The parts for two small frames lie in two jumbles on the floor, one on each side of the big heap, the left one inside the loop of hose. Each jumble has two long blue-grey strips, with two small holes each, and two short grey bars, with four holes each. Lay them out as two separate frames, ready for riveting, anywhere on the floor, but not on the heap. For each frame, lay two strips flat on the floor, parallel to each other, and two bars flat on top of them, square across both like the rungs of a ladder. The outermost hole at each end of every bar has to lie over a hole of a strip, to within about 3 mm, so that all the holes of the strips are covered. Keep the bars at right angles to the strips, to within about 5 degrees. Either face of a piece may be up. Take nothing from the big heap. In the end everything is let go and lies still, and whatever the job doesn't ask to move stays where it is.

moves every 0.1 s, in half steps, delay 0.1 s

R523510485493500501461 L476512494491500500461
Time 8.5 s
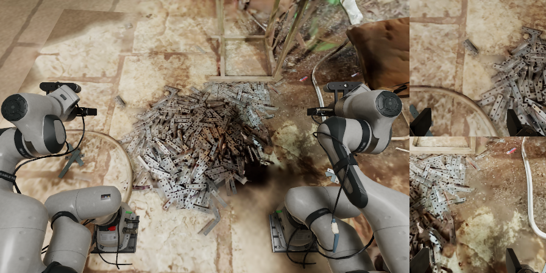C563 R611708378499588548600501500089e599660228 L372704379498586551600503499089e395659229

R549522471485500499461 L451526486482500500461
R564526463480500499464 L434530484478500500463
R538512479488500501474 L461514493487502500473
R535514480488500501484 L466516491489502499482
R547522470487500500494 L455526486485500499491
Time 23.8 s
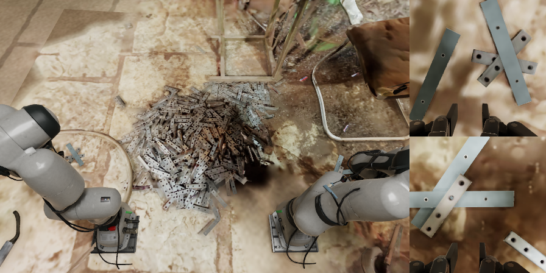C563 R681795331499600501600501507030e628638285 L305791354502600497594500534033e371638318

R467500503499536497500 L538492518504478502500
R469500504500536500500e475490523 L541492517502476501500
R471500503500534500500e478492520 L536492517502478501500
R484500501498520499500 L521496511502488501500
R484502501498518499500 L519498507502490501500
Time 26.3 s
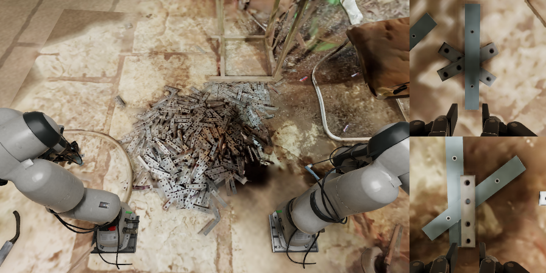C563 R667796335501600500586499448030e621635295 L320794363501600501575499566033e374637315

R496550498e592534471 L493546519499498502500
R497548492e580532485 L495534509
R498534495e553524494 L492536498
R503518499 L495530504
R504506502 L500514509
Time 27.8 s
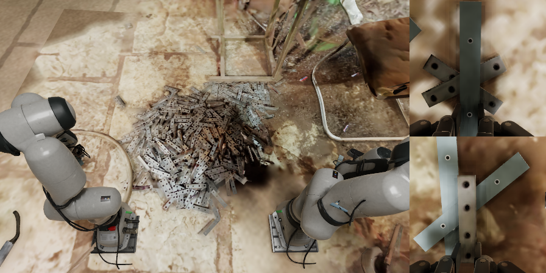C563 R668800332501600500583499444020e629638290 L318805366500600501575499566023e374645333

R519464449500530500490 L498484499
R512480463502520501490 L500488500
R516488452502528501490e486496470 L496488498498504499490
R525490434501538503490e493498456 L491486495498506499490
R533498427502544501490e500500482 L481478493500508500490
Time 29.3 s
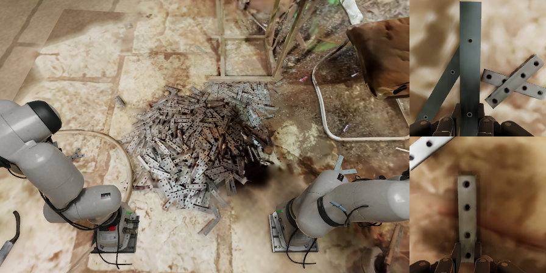C563 R680805307500600500541500409020e634641277 L298795358500600501592500539023e368642324

R500502500501500498513 L455498483498520499490
R501502503501500498513 L456500484500518500490
R498502499500500500506 L457500487500518500490
R498488504e485494494 L457500487500518500490
R497474505e468484501 L455502486498518499490
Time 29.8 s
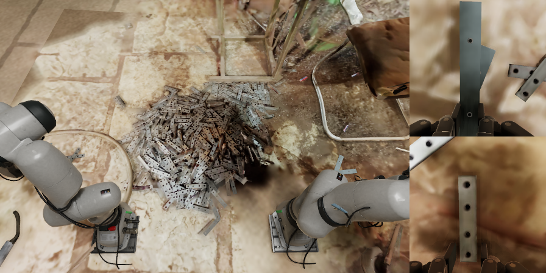C563 R680805307501600500541499409033e633641278 L287794354500600500597500522023e362644325

R494458517500506500500 L457504487498518499490
R486452536502510501500 L455504486498520499490
R484456557499510502500 L462504487501518498490
R483464559499514502500 L465504489501514498490
R485472560501514503500 L472506492500510500490
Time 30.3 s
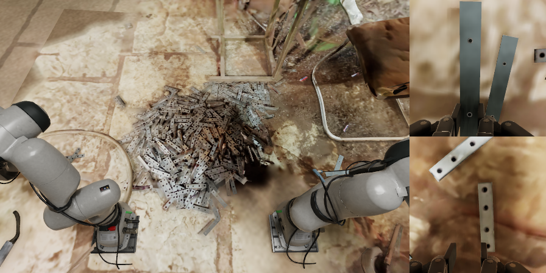C563 R679795316501600499534499406033e621635286 L275795350500600500600500504023e356647326

R483474568502516501500e479494493 L472508492500512500490
R482474583502520501500 L471508492500514500490
R486476580500518500500 L470508489500510500490
R489484560499512502500 L478508495499508497490
R492492541500510500500 L485508499501508498490
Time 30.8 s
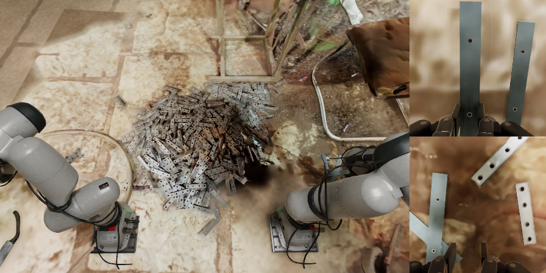C563 R675790332501600500522500402033e617634289 L269797347500600500600500495023e352649327

R492494541500510500500 L486506497
R493496535500508500500 L489504494500504500490
R499496524 L491504500
R499498520500504500500 L494506503
R498500517500506500500 L494506499500502500490
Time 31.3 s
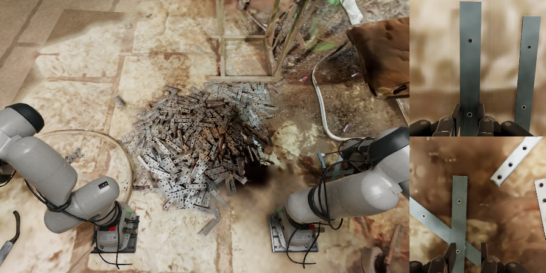C563 R674789340501600500515500401033e616634293 L266798347500600500600500491023e349651327

R498502517 L495504497
R499500515500504500500 L494504499
R500500513 L496506500
R500500513502504501500 L495506502500502500490
R499500511 L496504500
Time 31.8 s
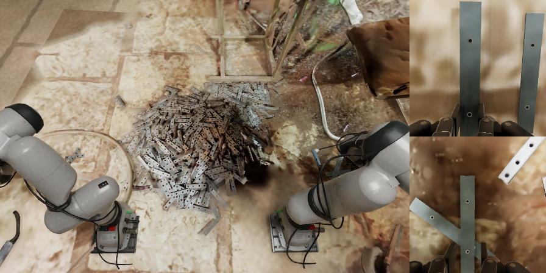C563 R673789345501600500511500401033e615634298 L265800346500600500599500489023e348652328

R502500505
hold
hold
hold
hold
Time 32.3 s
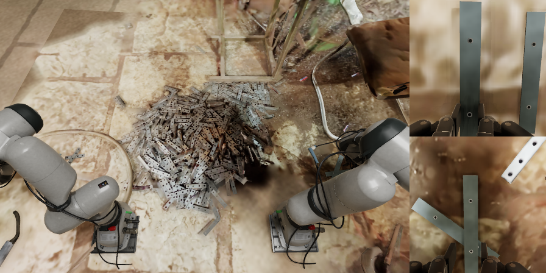C563 R673789345500600500511500401033e615634300 L265800346500600500599500489023e348652328

hold
hold
hold
R519522503 L498514499
R537546506 L497528496
R541556508e481544668 L496530498502500501490
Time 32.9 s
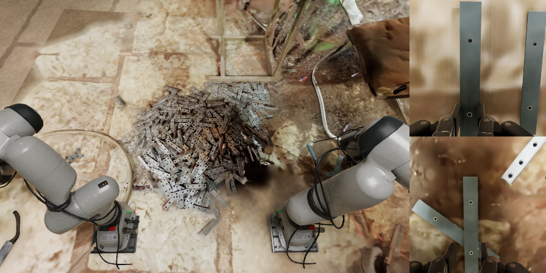C563 R675790345500600501511501401033e614635304 L265802346501600500599499489023e347653328

R527570509e509552640 L497520501
R514572507e532550595 L499510502
R509546505 L500510500
R503522508 L500510500
R499512506 L499504502500500500514
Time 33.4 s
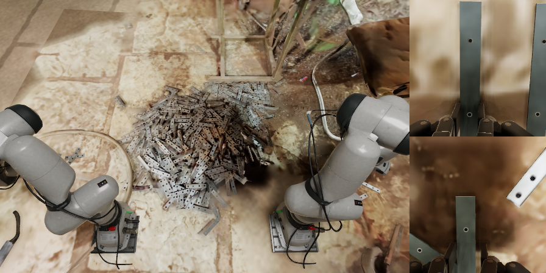C563 R680804346501600500511500401033e615645331 L264806346500600501599500489023e344656330

R500500500 L500500500500500500509
R500500500 L500500500500500500509
hold
R496502498
hold
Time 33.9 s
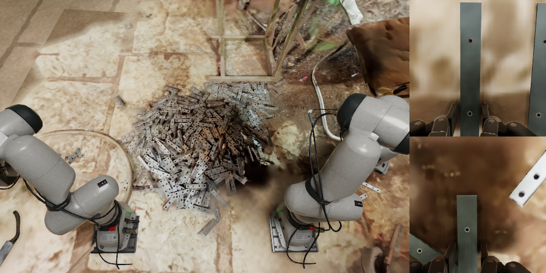C563 R679805346501600500511500401033e616645331 L264807346500600501599500489032e344656329

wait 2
R501504503 L502494501
R502506505 L502488501
R503508504 L506480501
R502506501 L509478500
R500504500500500500467 L517476502498502499500
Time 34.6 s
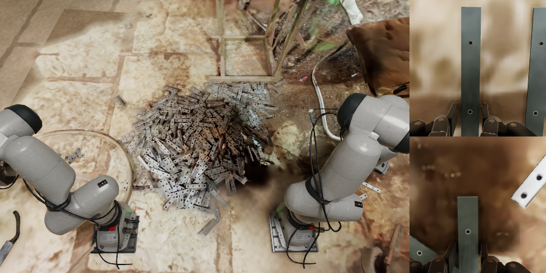C563 R680806346500600500511500401033e617646332 L265804346500600502599500489032e346654328

R500500500500498500467 L521474504498504499500
R499502502500498500470 L529472508497506501500
R497502501499500502477 L537470510497506501500
R497492501499500502477 L545474512498506499500
R497482501499498502477 L545478512500508500500
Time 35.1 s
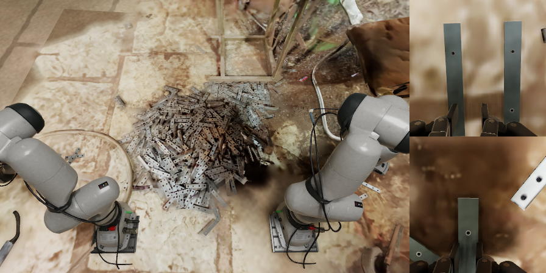C563 R680806346501600500512500401023e616645330 L273796349501600501599499484032e353648325

R501462503500488500490 L545482512499508502500
R504450502502480501490 L548482516499508502500
R505456498502472501490 L548484516497508501500
R508468497500464500490 L547486513497508501500
R510482498498462499490 L547490513497508501500
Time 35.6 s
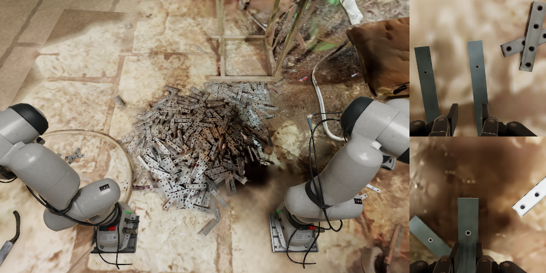C563 R682797347501600501530500405023e614641323 L284792354501600501597499477032e360643321

R508486502500464500490 L548490516499508502500
R511490501500464500490 L548490516499508502500
R513494500502462501490 L549490514499508502500
R512498504502464501490 L546494515500506500500
R510502503502468501490 L540496514500506500500
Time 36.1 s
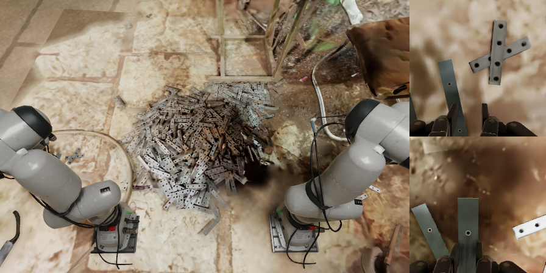C563 R685794347502600501565500424023e615639320 L298790359501600500595499469032e366639316

R505502503500480500490 L525498508
R505506503500480500490 L523498507499504502500
R508508502500474500490 L521498507
R510510498500478500490 L523498507499504502500
R507506499500490500490 L512500504
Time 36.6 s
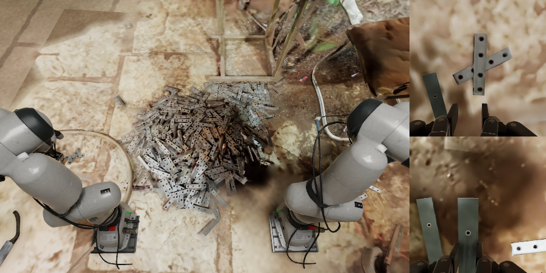C563 R686795347501600502579500438023e617640321 L304789361501600500594499465032e368637314

R503508504500494500490 L504500500
R503512504500490500490 L504502500
R504516500500490500490 L508502502
R506514501500490500490 L512502504
R505512503501490498490 L510500503500502500500
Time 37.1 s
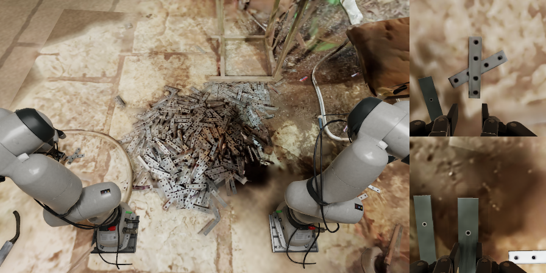C563 R687798347501600502584500446023e619642324 L306789362500600500593500464032e369637314

R504508502 L506500501
R500504500
hold
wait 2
R511510497502498501490 L503528508
R521520490 L504556518
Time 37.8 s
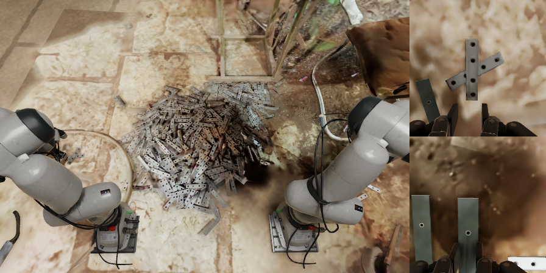C563 R688800347502600502586500449023e621643325 L307790362501600500593499463032e369638315

R524520488 L502558517
R513518496 L498546512
R504516505 L497534505
R505516498 L497534501
R506514497 L498532504
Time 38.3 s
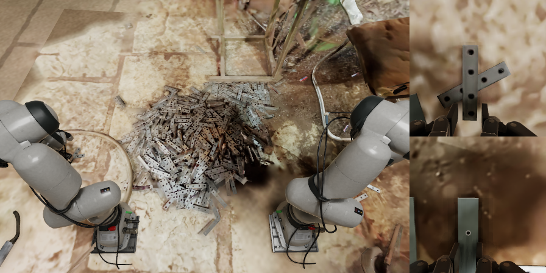C563 R691804345501600503586500450023e625646328 L308802364501600500593499463032e365643325

R502508501 L498514504
R499506502 L496508498
R502504501500500500514 L496508498
R502502501500500500510 L501508503
R503502499500500500510 L499506502499500502468
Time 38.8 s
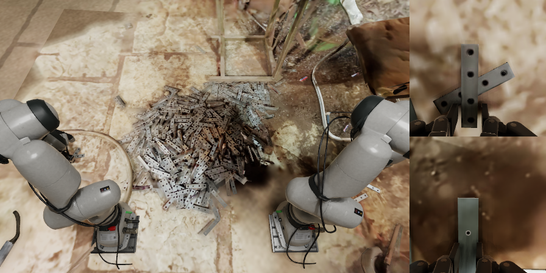C563 R692806345501600503586500450030e626647329 L308806365500600500593499463032e363645329

L497502501499500502468
R501496498 L497502501500500500470
R500492500 L500502500500500500480
R498486499 L498492499500498500480
R496484495 L498482499500496500481
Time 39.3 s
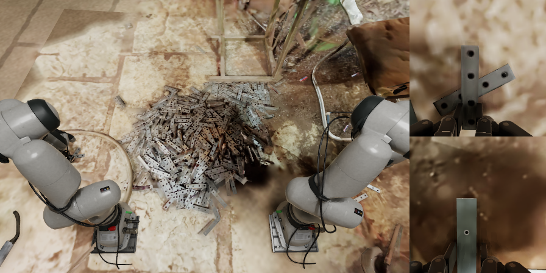C563 R692805345502600503586500450033e626647328 L308806365500600500593500463020e363645329

R496482491499504502500 L494468499498484499490
R495480488 L489462499498472499490
R494478486499506502500 L485470499498466499490
R491476482499508502500 L485478499500464500490
R489476474499510502500 L483486498500464500490
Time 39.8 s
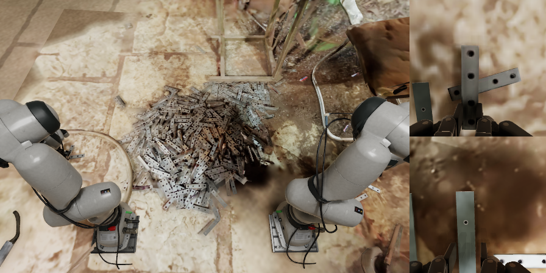C563 R692799342501600503584500446033e622643323 L305798365500600500599500489020e366642325

R488476471499514502500 L484486501500462500490
R488478467500514500500 L486488502498462499490
R487480469497514501500 L486490502498464499490
R488484467497514501500 L486494502500464500490
R487486469499514502500 L482496500500462500490
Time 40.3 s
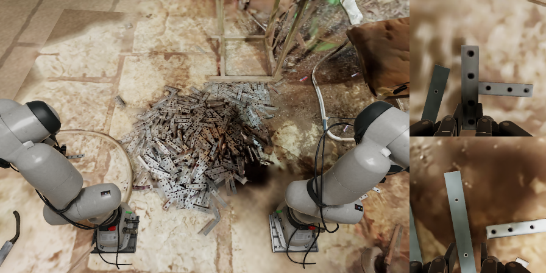C563 R689794335501600502577500436033e619639316 L302795365500600500598500521020e367642325

R488488467500514500500 L484498501500462500490
R488488467500514500500 L483498502498464499490
R487490469498514499500 L481500502498464499490
R489490469499514502500 L481500502498462499490
R490490468499514502500 L483500502500462500490
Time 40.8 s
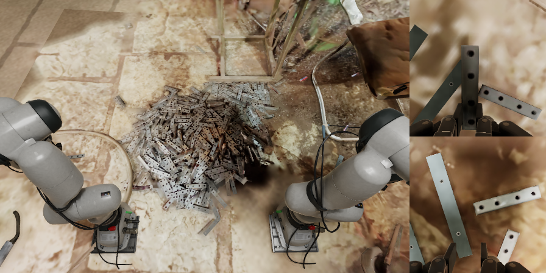C563 R687792327501600501567500426033e617636306 L297794365500600500584500554020e367643326

R490492468499514502500 L486502502500464500490
R487494469499514502500 L484502501500464500490
R486494470499514502500 L483504502500462500490
R489494469500514500500 L483504502500462500490
R488494467500514500500 L484506501498464499490
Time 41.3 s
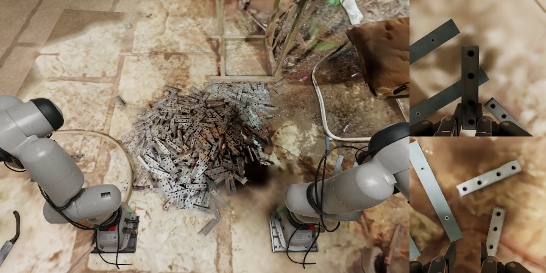C563 R685790319500600501557501418033e616634294 L293794365500600501560499580020e366645329

R488496467499514502500 L484506501498464499490
R489498469497514501500 L483506502500464500490
R495498484497508501500 L490506502500480500490
R494500486500506500500 L490508502500480500490
R492500485500508500500 L487508503500472500490
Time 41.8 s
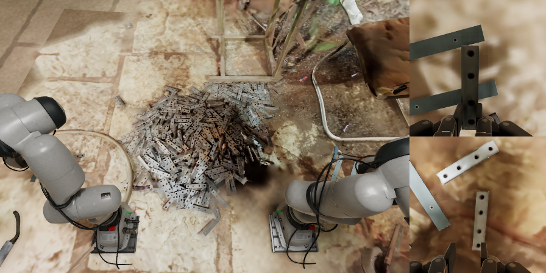C563 R683789312500600500547500412033e615633285 L290796365500600500534500594020e366647333

R493500483500506500500 L486508502500478500490
R495498493500504500500 L492510503500486500490
R498500495 L495512502500488500490
R496502491499504502500 L494516499498488499490
R496502491 L492516503500486500490
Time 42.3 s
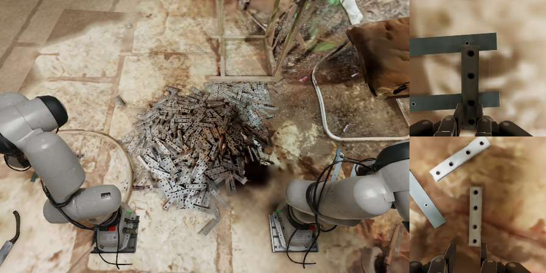C563 R682789309500600501543500410033e614633282 L288798365500600500518500598020e365649336

R497502494 L492512503500488500490
R497500496 L496506503
R497500496 L496502503
hold
hold
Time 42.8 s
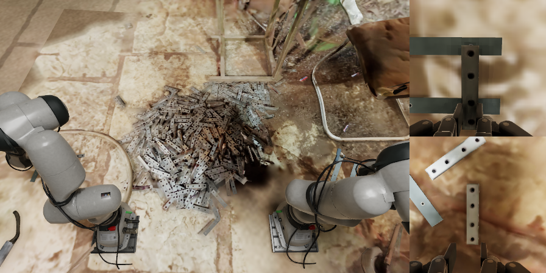C563 R682789308500600501542500409033e614633282 L287800365500600500512500599020e364651338

hold
hold
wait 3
R519524507 L494512499
R536546514 L487522500
R548552516497502496500e551530706 L487522500
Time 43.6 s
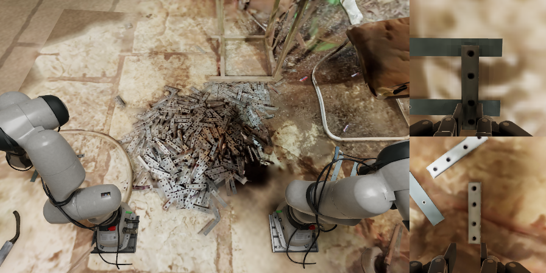C563 R682791308498600502542502409033e615634286 L286802365500600500511500599020e364652339

R542562515e555544686 L492516503
R528574512e563554643 L498510504
R516570504e560550601 L497510501
R505558507e549542566 L497508501
R503530506 L499504502502498501514
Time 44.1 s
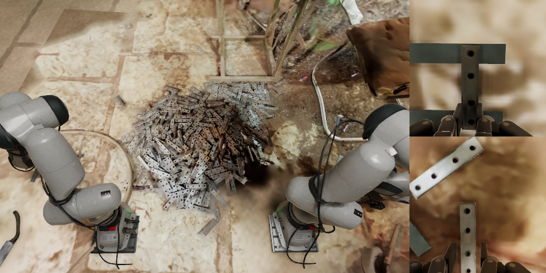C563 R687803310499600500541500409033e626641315 L285805365500600500511500599020e361655341

R505506503 L498500499502498501510
R501504498 L499500497500500500510
R501508498
R502506501498498499467 L502494501
R503504499498498499467 L502488501
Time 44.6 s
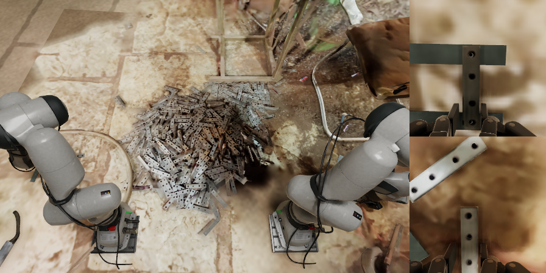C563 R688806311500600501541501409030e629644318 L284806365500600500511500599030e361655341

R501504498498500499470 L504480500
R498500499500500500480 L508478497
R498490499498500499480 L513476497500498500500
R498482499497502501480 L516474499
R490468511500510500490 L524470501500496500500
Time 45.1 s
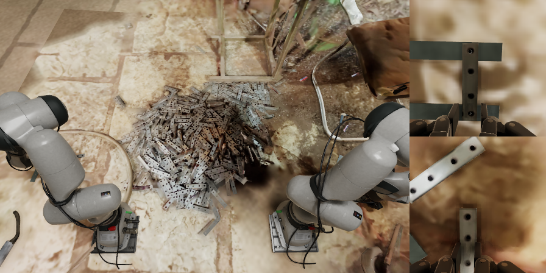C563 R688804311500600500541500409020e627642317 L286801366500600501510499600030e364651338

R486460518500514500490 L532468503497494501500
R476460528500524500490 L541470503497492501500
R470466536499534502490 L545474505500492500500
R470478541498534499490 L546478503500492500500
R471484539498534499490 L544480502499492502500
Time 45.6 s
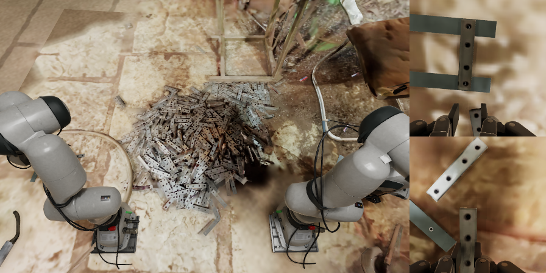C563 R683795318500600500520501402020e618637309 L295794368501600501503499600030e370646333

R474490538498534499490 L549482505499492502500
R474492538500534500490 L549486505499490502500
R474494541500534500490 L546488503499490502500
R473498540498534499490 L546488506499492502500
R474502541499534497490e491500504 L549492505500492500500
